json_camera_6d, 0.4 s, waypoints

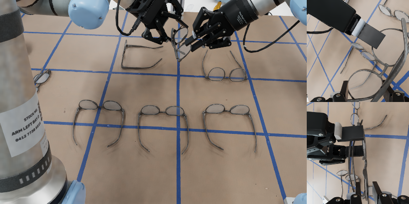R 105 -158 690, -74 44 50, 67 48 57, 20. L 75 -201 746, 73 40 55, -55 82 13, 53. Camera 572, 1 -70 -72
{"right": {"position": [0.105, -0.158, 0.690], "rotation": [-0.006, -0.759, 0.651, 0.668, 0.481, 0.567], "gripper": 0.020}, "left": {"position": [0.075, -0.201, 0.746], "rotation": [0.402, 0.404, -0.822, -0.553, 0.823, 0.134], "gripper": 0.053}}

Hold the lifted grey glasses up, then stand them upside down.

{"right": {"position": [0.096, -0.154, 0.696], "rotation": [-0.006, -0.759, 0.651, 0.668, 0.481, 0.567], "gripper": 0.000}, "left": {"position": [0.075, -0.201, 0.746], "rotation": [0.402, 0.403, -0.822, -0.552, 0.823, 0.133], "gripper": 0.013}}
